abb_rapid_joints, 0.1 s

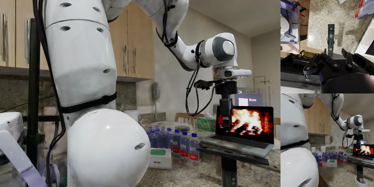R joints -10 -10 4 -125 1 116 73, 497 -46 301, 0 0 -100, 98 21 0, 66. Camera -100 -254 406, 62 78 4, 78 -62 -3
MoveAbsJ [-9.8,-9.8,4.2,-125.1,0.6,115.6,73.0], vmax, fine, tool0;
g_MoveTo 66.4;

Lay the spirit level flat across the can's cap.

Stop;
